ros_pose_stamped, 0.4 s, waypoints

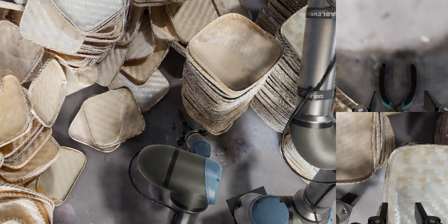R 483 -548 705, -6 8 -99, 36 -93 -10, 38. L 410 -155 32, 39 -4 -92, -3 100 -5, 66. Camera 116 53 1541, 27 -10 -96, -33 -94 0
right_pose: {position: {x: 0.4829, y: -0.5483, z: 0.7048}, orientation: {x: -0.982, y: -0.184, z: 0.023, w: 0.046}}
right_gripper: {position: 0.0380}
left_pose: {position: {x: 0.4098, y: -0.1551, z: 0.0321}, orientation: {x: -0.019, y: 0.980, z: -0.022, w: 0.197}}
left_gripper: {position: 0.0655}

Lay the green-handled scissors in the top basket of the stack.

right_pose: {position: {x: 0.4830, y: -0.5480, z: 0.7050}, orientation: {x: -0.982, y: -0.184, z: 0.023, w: 0.046}}
right_gripper: {position: 0.0385}
left_pose: {position: {x: 0.4137, y: -0.1580, z: 0.0199}, orientation: {x: -0.019, y: 0.980, z: -0.023, w: 0.198}}
left_gripper: {position: 0.0661}
